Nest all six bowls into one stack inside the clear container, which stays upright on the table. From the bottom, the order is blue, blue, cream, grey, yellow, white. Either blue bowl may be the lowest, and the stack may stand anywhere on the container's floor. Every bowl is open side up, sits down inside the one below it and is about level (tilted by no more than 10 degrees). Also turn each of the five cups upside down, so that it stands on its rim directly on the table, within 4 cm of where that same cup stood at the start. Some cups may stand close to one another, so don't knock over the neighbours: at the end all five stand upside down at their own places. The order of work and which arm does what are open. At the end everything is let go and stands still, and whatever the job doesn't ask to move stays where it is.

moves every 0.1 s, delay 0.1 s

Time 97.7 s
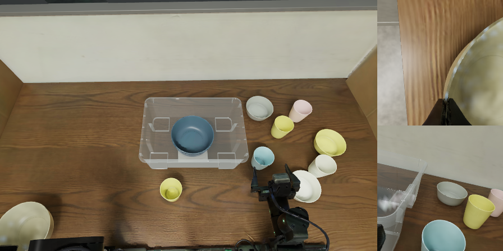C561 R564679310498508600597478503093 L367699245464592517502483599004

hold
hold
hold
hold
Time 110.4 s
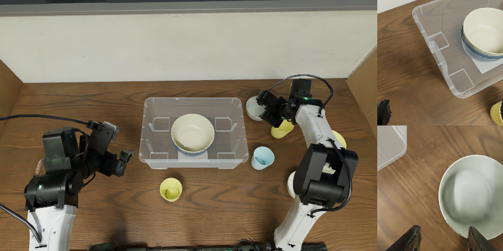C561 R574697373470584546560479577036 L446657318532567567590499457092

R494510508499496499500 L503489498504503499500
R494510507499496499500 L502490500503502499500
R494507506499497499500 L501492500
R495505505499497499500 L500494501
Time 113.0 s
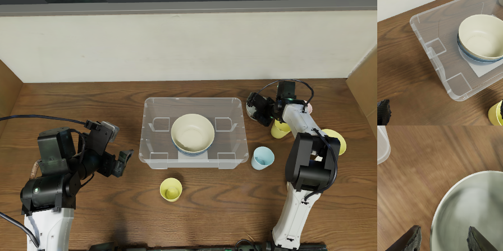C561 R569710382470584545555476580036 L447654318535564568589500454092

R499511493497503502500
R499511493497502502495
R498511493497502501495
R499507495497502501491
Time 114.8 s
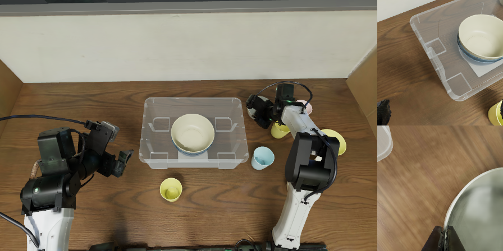C561 R569713380470585543557480580004 L447654318535564568589500454092

R501462508505500499500
R501467504504500499500
R500470503504500499500
R501471505505500499500
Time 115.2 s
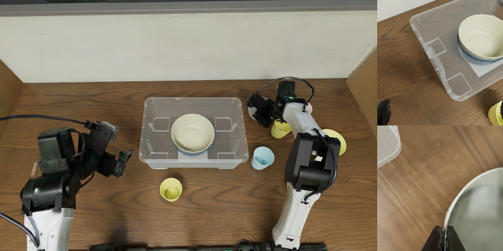C561 R568711378469587539557484581004 L447654318535564568589500454092

R501469508507500499500
R501469510508500499500
R502469510508500499500
R502469510508499499500
R502469510508499499500
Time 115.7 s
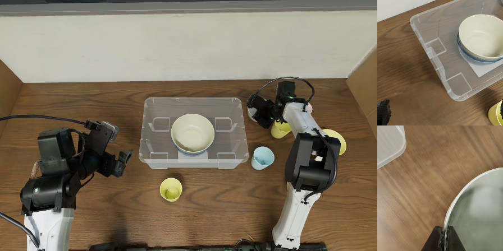C561 R568711377469587538557485581004 L447654318535565568589500454092

R501472509507499499500
R501481506505500499500
R500492502
hold
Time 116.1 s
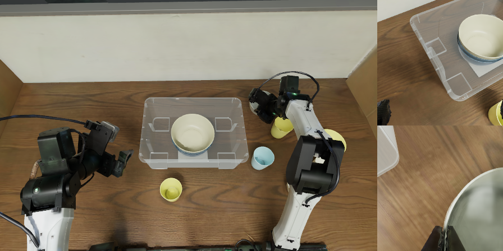C561 R569703380470585544557479579004 L447654318535565568589500454092

R500504499
R500504499
R499504499
R500504499
R500504499
R500504499
R500504499
R500504499
R500504499
R499482499501501500500
R498461499502503500500
R497443499503505500500
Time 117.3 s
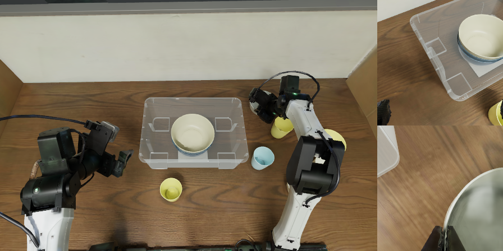C561 R569702379470585542557481580004 L447654318535565568589500454092

R497425506506507499500
R489420506507509499500
R481425504505511500500
R470447501503511500500
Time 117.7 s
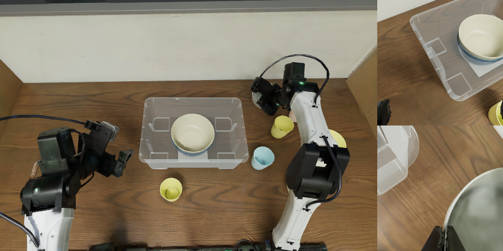C561 R566684379472585545561480576004 L447654318535565568589500454092

R465464500502511500500
R464476498500511500500
R465483496500511500500
R466485495501511500500
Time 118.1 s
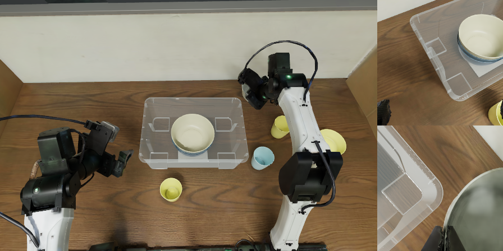C561 R552675378475585546566480573004 L447654318535565568589500454092

R466487493501511500500
R479491494501510500500
R480497492500510500500
R477500490499510499500
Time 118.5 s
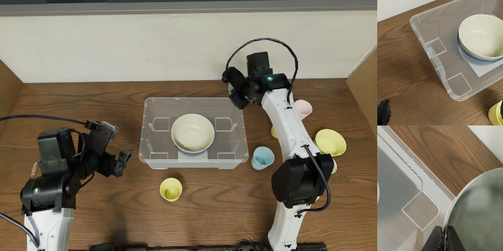C561 R539672376477584549570480569004 L447654318535565568589500454092

R469499488499510499500
R476496491500508500500
R478495490501509500500
R478495488501510499500
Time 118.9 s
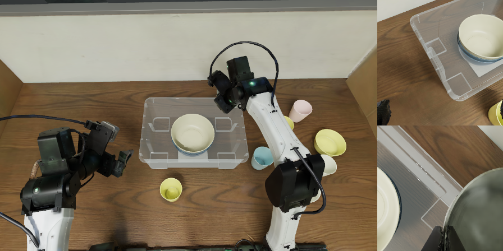C561 R527674373479585548573481566004 L447654318535565568589500454092

R472495485501511499500
R479495489501509499500
R480497488501510500500
R481499487502512499500
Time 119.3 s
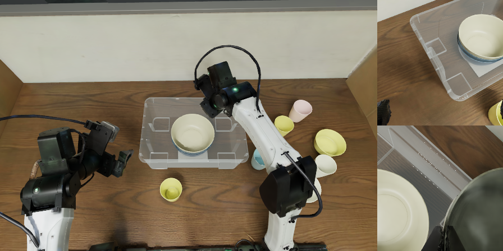C561 R516674368481585548576481562004 L447654318535565568589500454092

R475500484502514499500
R481499487502511499500
R483501487502513500500
R484506486501516500500
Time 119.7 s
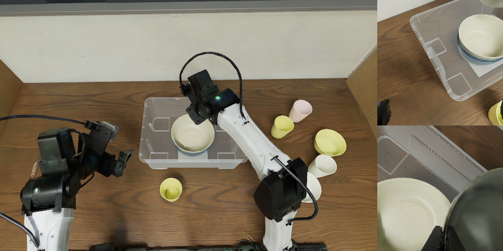C561 R506675362485586550580481557004 L447654318535565568589500454092

R479508483501518499500
R484505487502514499500
R486512487501516499500
R488520486500518498500
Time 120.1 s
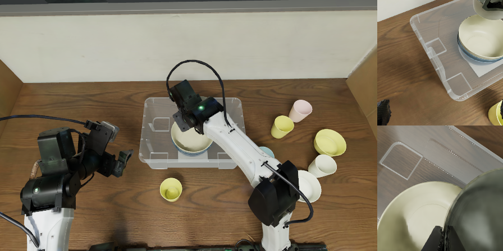C561 R497676356489585552586482548004 L447654318535565568589500454092

R485526484499520497500
R485539484498517497500
R490547490498515496500
R499543496499513496500
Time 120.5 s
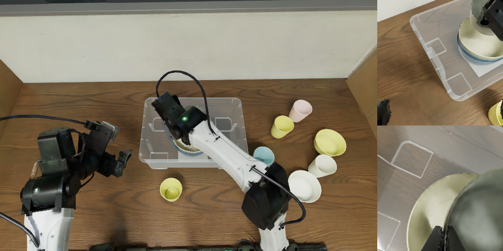C561 R489681350494585553591483537004 L447654318535565568589500454092

R504540500500510496500
R506537502500507496500
R507535501500505495500
R507530500499504494500
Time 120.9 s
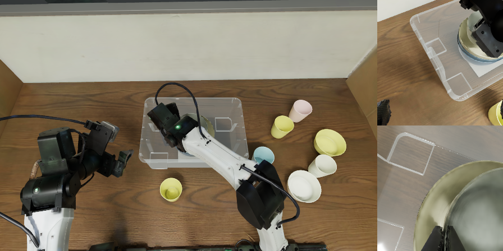C561 R488690349497584554594484530004 L447654318535565568589500454092

R507528500499503494500
R506526501499503495500
R507526501499503495500
R507526501499503494500
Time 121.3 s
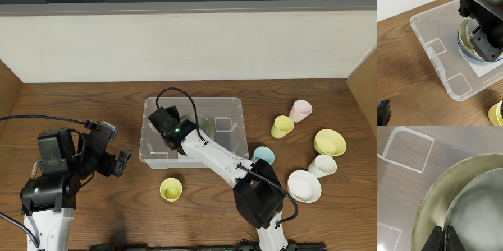C561 R488694349498584554594484529004 L447654318535565568589500454092

R507524501499503494500
R507524500499502494500
R506523500499502495500
R506522500499502495500
